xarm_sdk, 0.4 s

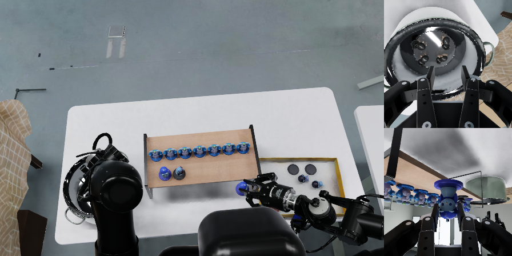R 313 -99 220, 41 70 -58, -87 49 -3, 31. L 304 384 200, -1 29 -96, -76 63 19, 44. Camera 10 48 1278, 44 3 -90, 1 -100 -2
right.set_servo_cartesian([313.3, -98.8, 219.8, -177.3, 54.3, -117.3])
right.set_gripper_position(298)
left.set_servo_cartesian([304.1, 384.2, 200.1, 168.6, 12.2, -132.0])
left.set_gripper_position(432)

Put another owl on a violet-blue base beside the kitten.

right.set_servo_cartesian([334.7, -44.6, 216.2, -177.9, 54.4, -114.6])
right.set_gripper_position(117)
left.set_servo_cartesian([304.1, 384.1, 200.1, 168.6, 12.2, -132.1])
left.set_gripper_position(437)
